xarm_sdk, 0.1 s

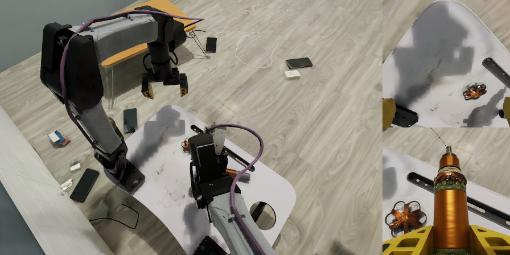R 228 14 350, 65 38 -66, 49 -87 -2, 29. L 271 242 392, -10 -14 -99, 70 -71 3, 93. Camera 0 -101 914, 38 32 -87, 65 -76 0
right.set_servo_cartesian([228.1, 13.9, 349.9, -178.3, -49.0, 27.8])
right.set_gripper_position(264)
left.set_servo_cartesian([271.3, 242.0, 391.7, 178.5, 9.6, 44.5])
left.set_gripper_position(842)

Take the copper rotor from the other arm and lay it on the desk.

right.set_servo_cartesian([197.4, -59.5, 336.0, -179.4, -48.1, 6.6])
right.set_gripper_position(0)
left.set_servo_cartesian([233.8, 319.4, 388.5, 180.2, 7.6, 40.4])
left.set_gripper_position(850)
